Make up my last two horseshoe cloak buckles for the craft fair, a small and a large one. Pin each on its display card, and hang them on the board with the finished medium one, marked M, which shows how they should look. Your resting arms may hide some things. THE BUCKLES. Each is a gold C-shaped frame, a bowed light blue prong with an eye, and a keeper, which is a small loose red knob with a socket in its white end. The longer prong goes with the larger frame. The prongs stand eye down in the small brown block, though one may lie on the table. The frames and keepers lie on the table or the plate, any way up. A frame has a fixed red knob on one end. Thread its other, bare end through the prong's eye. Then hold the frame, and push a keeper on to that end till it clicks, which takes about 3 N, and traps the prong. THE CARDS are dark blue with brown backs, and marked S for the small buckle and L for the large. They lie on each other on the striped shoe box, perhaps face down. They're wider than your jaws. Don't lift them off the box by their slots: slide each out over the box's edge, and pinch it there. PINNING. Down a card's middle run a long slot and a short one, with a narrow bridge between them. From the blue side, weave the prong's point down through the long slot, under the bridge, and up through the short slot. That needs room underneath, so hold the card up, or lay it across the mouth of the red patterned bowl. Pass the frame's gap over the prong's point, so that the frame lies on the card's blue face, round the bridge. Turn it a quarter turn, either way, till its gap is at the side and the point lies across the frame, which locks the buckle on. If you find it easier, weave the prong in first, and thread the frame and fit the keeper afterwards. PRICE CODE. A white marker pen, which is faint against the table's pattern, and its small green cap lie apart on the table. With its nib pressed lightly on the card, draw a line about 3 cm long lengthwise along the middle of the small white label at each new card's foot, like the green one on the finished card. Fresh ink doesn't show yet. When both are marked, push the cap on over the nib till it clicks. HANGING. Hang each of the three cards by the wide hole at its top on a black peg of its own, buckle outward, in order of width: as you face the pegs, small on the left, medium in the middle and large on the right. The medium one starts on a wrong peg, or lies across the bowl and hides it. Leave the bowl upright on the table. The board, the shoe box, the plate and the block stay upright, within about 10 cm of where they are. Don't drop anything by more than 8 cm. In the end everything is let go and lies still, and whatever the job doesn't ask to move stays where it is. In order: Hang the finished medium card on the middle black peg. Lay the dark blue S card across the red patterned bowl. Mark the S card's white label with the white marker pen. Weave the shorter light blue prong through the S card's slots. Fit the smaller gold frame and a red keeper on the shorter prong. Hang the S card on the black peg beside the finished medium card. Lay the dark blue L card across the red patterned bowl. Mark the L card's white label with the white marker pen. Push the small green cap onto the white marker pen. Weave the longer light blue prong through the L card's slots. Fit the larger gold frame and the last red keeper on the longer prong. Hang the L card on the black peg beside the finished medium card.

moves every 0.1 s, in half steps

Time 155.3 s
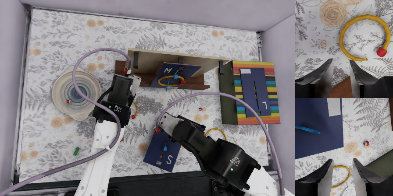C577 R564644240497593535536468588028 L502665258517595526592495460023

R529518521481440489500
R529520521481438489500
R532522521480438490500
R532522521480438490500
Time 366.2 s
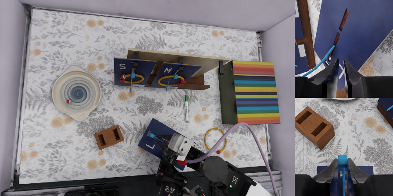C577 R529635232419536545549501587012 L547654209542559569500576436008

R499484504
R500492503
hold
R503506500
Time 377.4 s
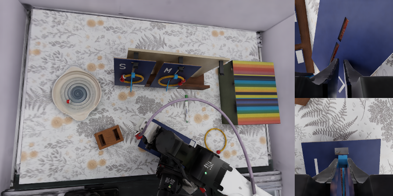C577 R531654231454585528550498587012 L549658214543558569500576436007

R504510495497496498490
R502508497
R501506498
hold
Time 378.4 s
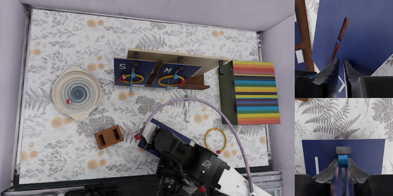C577 R531655230456586525548499588012 L549658214543558569500576435007

R500500503496504492490
R500500503496504492490
R503500502496506492490
R504502501496504492490
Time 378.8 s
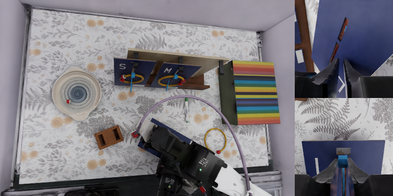C577 R531655230459588523548500588012 L549658214543558569500576435007

R507504500496504492490
R507504500497504490490
R507504500497504490490
R506504499497504490490
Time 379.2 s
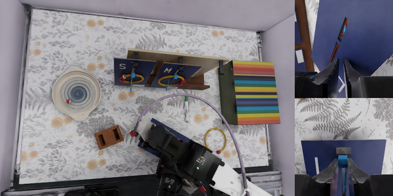C577 R531656230462590521548500588012 L549658214543558569500576435007

R506502499497504490490
R506504499496504489490
R507504498496504489490
R507502498496504492490
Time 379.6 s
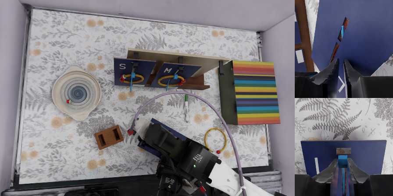C577 R531656230465592519548500588012 L549658214543558569500576435007

R508502496499504494490
R507502498
R506500499
R506500499
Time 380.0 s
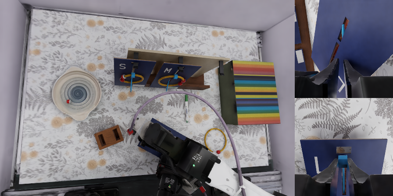C577 R531656230466592519548500588012 L549658214543558569500576436007

R504500501
hold
hold
hold
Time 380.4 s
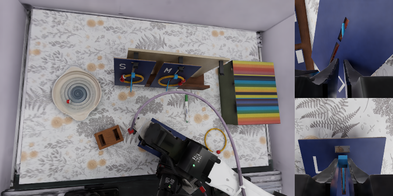C577 R532657230467592519550499587012 L549658214543558569500576436007

hold
hold
R504504495496500495490
R508508493492500487490
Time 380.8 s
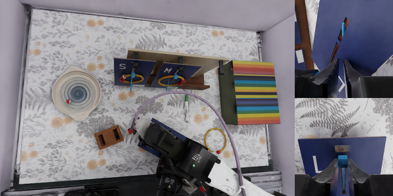C577 R532657230468593519550499587012 L549658214543558569500576436007

R512510491490500483490
R514514491488500479490
R524516485487500478490
R529512484487500478490
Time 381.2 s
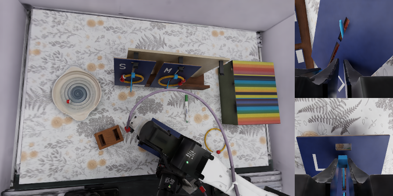C577 R533658229476596515550499587012 L549658214543558569500576436007

R533510482487500478490
R534508481486500475490
R526506485489500482490
R526508485490500483490
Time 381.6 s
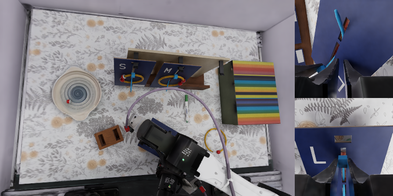C577 R536658227484598510550499587012 L549658214543558569500576436007

R528508483492500484490
R525508486491500486490
R524508488491500486490
R521508488491500486490
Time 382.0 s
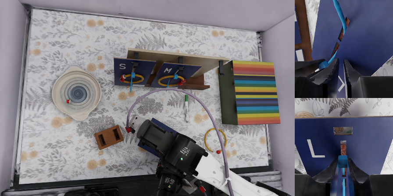C577 R539659226490599507550499587012 L549658214543558569500576436007

R524508488491500486490
R520506490494500488490
R516504492496500492490
R511502496496500495490
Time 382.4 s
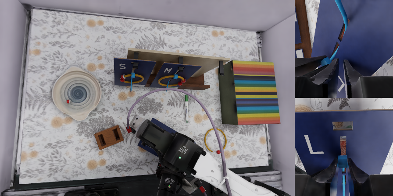C577 R541659225494600505550499587012 L549658214543558569500576436007

R508502496
R508502496
R507502498
R504502498
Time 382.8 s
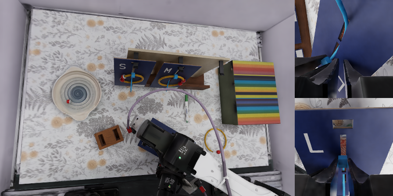C577 R542659224495600504550499587012 L549658214543558569500576436007

R504502498
hold
hold
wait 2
R499502502500500500514
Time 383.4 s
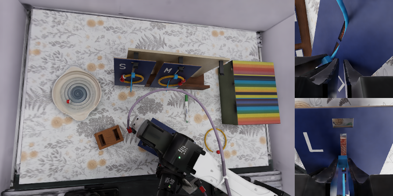C577 R542660224495600504550499587012 L549658214543558569499576436007

R499502502500500500511
R499502502500500500510
hold
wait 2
R500480500
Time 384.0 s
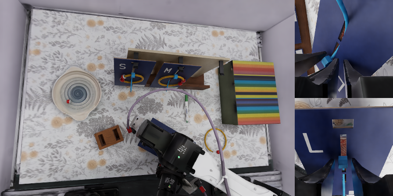C577 R542660224496600503550499587023 L549658214543558569499576436007

R500460500
R503444500
R504438498
R536450505496490499500 L499492492
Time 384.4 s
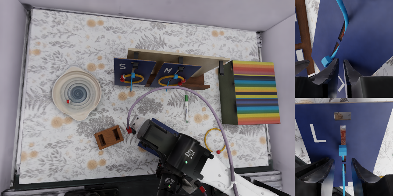C577 R540651225493600505550499587023 L549658214543558569499576436007

R566460512492480501500 L496486482
R584470515489472504500 L495480476
R599464524490466510500 L493472472
R594458527494460518500 L495464474
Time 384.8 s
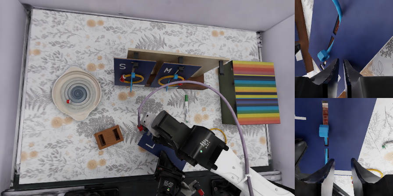C577 R552650228494600499542503591023 L547658211542561567496575434007

R578464523496460522500 L497458480502496494500
R566482519496458522500 L481452509498494496500
R561496518496458522500 L464448535493490500500
R565506516495458521500 L454442553489490502500
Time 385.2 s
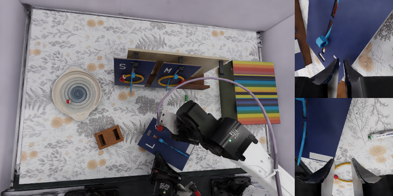C577 R565648232489599494527509596023 L540656212537565567496573431007

R549502511497466520500 L468446546490494500500
R549500511499466522500 L472458541488500506500
R550502510501464523500 L469468542484504511500
R564508508499462524500 L456468552482502514500
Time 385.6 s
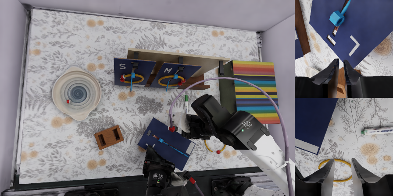C577 R574650235484598489513513598023 L531653219528573563497566425007

R551504508501470523500 L472466544488502506500
R551506505502468524500 L475468541488506506505
R549508501504464525500 L472472544485506506505
R562514496501462526500 L460472557484504508500
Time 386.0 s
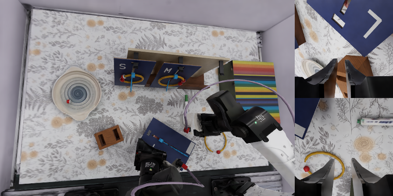C577 R584653236479597485500515599023 L522652226520580556497558419012

R550506497501470523500 L473472550489504504500
R550508497504470525504 L475482544487508508500
R550510490504466525500 L469488545484508508500
R562516484504464528500 L457486558481506509500
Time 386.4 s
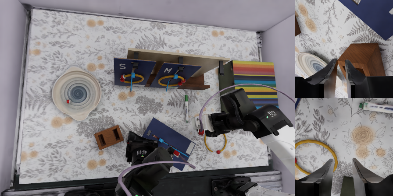C577 R594656237474595482487515598026 L513653232514586549497549413012

R547508487505470524500 L469482552489504504500
R546510485507470525500 L471486549488508503505
R546514482505466526500 L468488546486510502505
R557520477506464529500 L454490558483508502500
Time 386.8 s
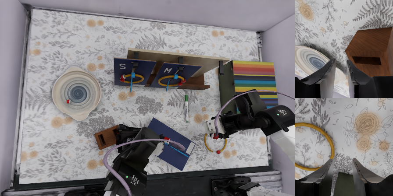C577 R603659237469593480474512596026 L503654239508591540499540408016

R544512481504472525500 L465486551489506502500
R529518477503474522500 L465488547487510500500
R511522471505474521500 L462490544487510498500
R511534466502476521500 L446492552484508498500
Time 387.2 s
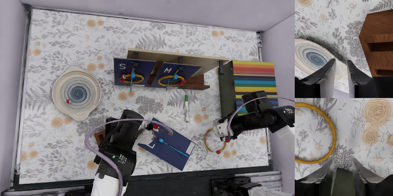C577 R610663236465591477463509593026 L494654244506595531501531405016

R509526472501484518500 L457490545488508499500
R502512484504490515500 L460492540488512499505
R492502487503494512500 L457492541488512496505
R489500484502496511500 L443494547486510495500
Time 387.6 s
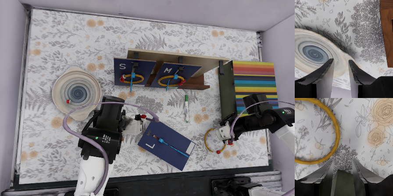C577 R612666236463590477459506591026 L484656249505597523502523403021

R490500480500498510500 L452494541491508496500
R490500480497498510500 L454496535489510494500
R492496484498500509500 L453496533486512495500
R493494492501500506500 L437496541485512494500
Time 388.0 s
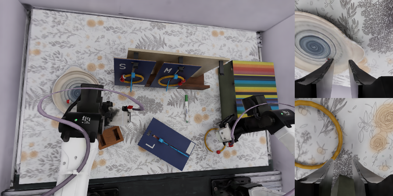C577 R611666234461589477457505590026 L474657254505599515503515401021

R498494493 L448496536489510494500
R501498496 L449498529488510493500
L455498524488512493500
R501502498 L451498529489512492500
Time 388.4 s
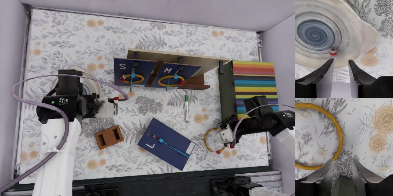C577 R611665234459589477457503590026 L464658258506599508504508400021

R501502498 L451502526490510493500
L472498517492510494500
L485502516495510494500
L492506517498510493500
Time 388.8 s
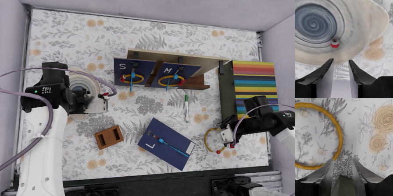C577 R611665234459589477457503590026 L457660259507600503503503400021

L490508517498508493500
L487508518499508494500
L490506520499508494500
L493504520501508496500
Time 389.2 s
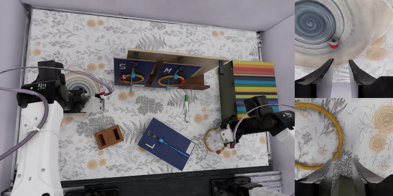C577 R611665234459589477457503590026 L454663260508600500502500400021

L493502520501506496500
L493504520501506496500
L496500519501506496500
L499496519502506497500
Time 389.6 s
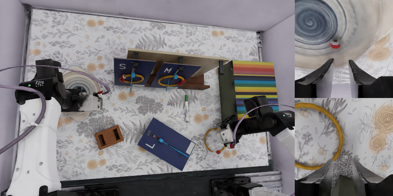C577 R611665233459588477457504590026 L453664260509600499502499400021

L502494514504506495500
L505492514504504495500
L503492512504504495500
L505492514504504495500
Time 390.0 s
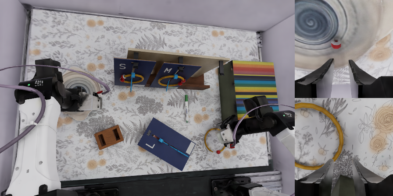C577 R611665233459588477457504590026 L453664261509600499501499400021

L503492512502504497500
L504496508
hold
hold
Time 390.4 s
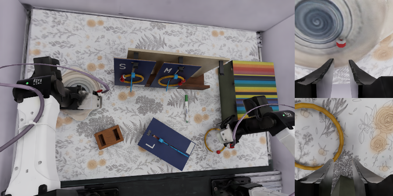C577 R611665233459588477457504590026 L453663262510599500500500400021

hold
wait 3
R494514495 L506514502500506500500
R489526492 L513524502500510500500
R484534488 L518534503500512500500
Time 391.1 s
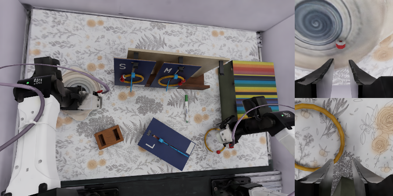C577 R611667232459588476458505591026 L453664262511599500498500400021

R486530492 L516532502500510500500
R484526498 L513534502500508500500
R486524502 L512530504
R486524499 L509530502
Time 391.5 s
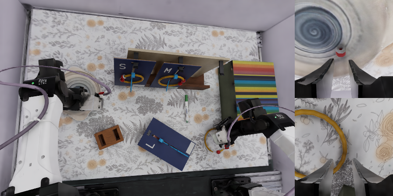C577 R609670231460588476458505591026 L454668262511599499495499400021

R484524498 L509530502
R484524498 L510530503
R484524498 L510530503
R487520498 L509526502
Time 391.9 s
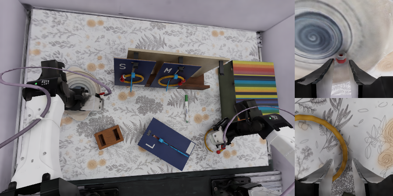C577 R608673230460589476458506591026 L454670262511599499495499400021

R489514502 L509520502
R490510503 L507514500
R492508501 L508512499
R492506501 L508512499
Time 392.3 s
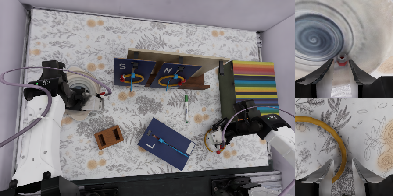C577 R608674231460589477458505591026 L455671263511599499495500400021

R491506498 L510512497
R493504500 L507510498
R494502498 L504506501
R496500499
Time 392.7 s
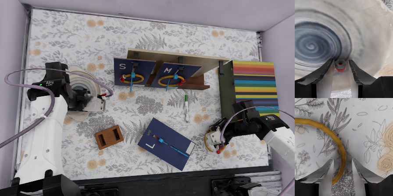C577 R607675231460589477458505591026 L456673262511599499494500400021

hold
hold
hold
hold
hold
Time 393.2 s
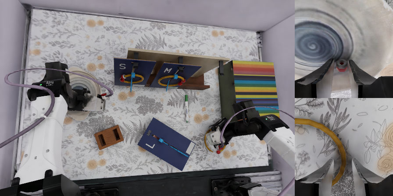C577 R607675231460589477458505591026 L456673263511599499494500400021

R497498500499498502481 L500498497500498500489
R497498500499498502481 L500498497500498500489
R497498500499498502487 L501498498500500500492
R500500500
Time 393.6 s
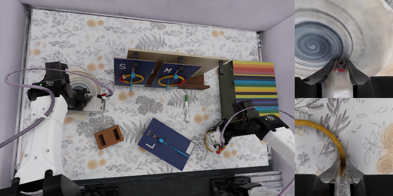C577 R607675230460589477458504591007 L456673263511599499494500400014

hold
hold
R502500501500500500493 L500498500500500500485
R502500501500500500493
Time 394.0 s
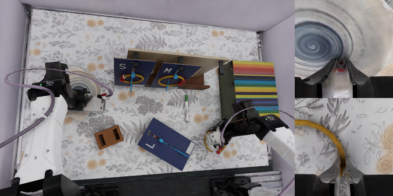C577 R607675230459588477458504591007 L456673263511599499494500400014

R502500501500500500494
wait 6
R500470500 L508470496
R499440502500502500494 L515440494
R495432504501514498494 L540428487506506492490
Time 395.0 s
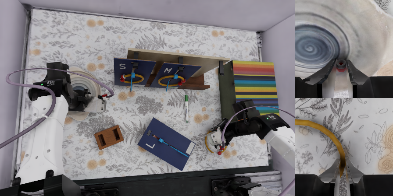C577 R607672230460588475458506590007 L457672261511599497493498400014

R490430507502526497494 L560416487514510488490
R489440502502534497494 L567420487519512484490
R484446501502538497494 L578440478517514480490
R481450506504540495494 L585462473514516478490
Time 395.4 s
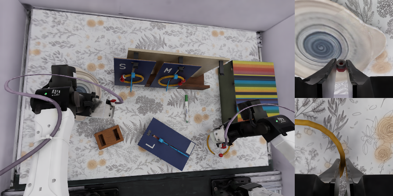C577 R606666230459589479470508595007 L467661259518598504487506401014

R478450509505542496494 L587474473512516477490
R477450511507542498494 L591474478516518475490
R479450515510544497494 L592472486522518474490
R479450519510544497494 L593472489525518473490
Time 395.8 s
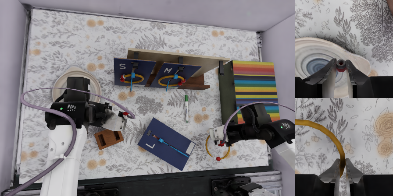C577 R604662228458589484487511599007 L481659252529596505478511403014

R479452519512544497494 L594474490525518473490
R480452520512544497494 L596476491523518472490
R482452521514544495494 L594478490523518472490
R482454521514546495494 L596478489523516469490
